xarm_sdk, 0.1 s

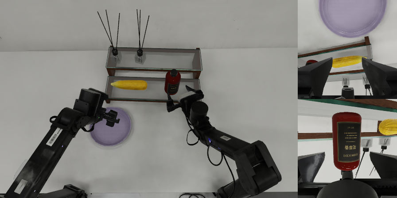R 444 -127 130, 91 36 -19, -37 93 0, 88. L 315 179 178, 47 -18 -86, 36 93 0, 57. Camera -10 -7 906, 47 1 -88, -1 -100 -2
right.set_servo_cartesian([443.6, -126.5, 129.7, -179.2, 79.2, -157.6])
right.set_gripper_position(846)
left.set_servo_cartesian([315.3, 178.6, 178.3, 179.9, 30.3, 158.8])
left.set_gripper_position(550)

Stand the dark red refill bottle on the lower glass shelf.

right.set_servo_cartesian([407.4, -141.7, 142.3, -177.9, 79.2, -156.2])
right.set_gripper_position(850)
left.set_servo_cartesian([315.4, 178.8, 178.2, 180.0, 30.3, 158.8])
left.set_gripper_position(551)
